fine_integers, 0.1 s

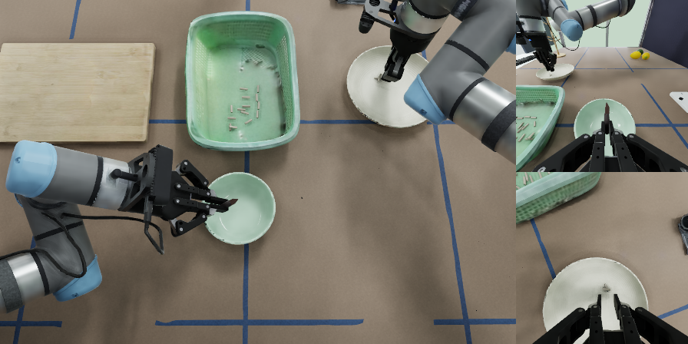R 694 -307 41, 3 1 -100, 93 -37 2, 26. L 393 39 79, -2 -82 -58, -100 2 0, 11. Camera 189 -18 796, 35 -1 -94, -1 -100 1
69390,-30698,4132,25906,17660,525,2646,39337,3851,7876,16302,-16526,8419,1056

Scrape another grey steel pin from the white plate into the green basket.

69290,-30539,3736,26150,17323,494,2649,39328,3848,7875,16299,-16525,8421,24
